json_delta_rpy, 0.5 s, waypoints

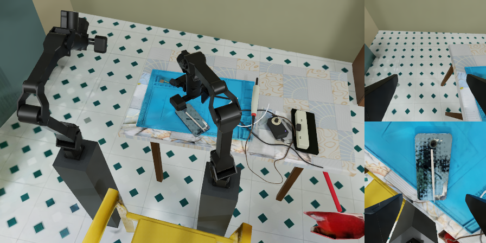R 241 -143 121, -3 -2 -100, 71 -71 0, 85. L 354 298 282, 77 0 -64, -1 -100 -1, 86. Camera -535 -261 1148, 56 12 -82, 20 -98 0

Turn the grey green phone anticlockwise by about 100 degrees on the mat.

{"done": true}
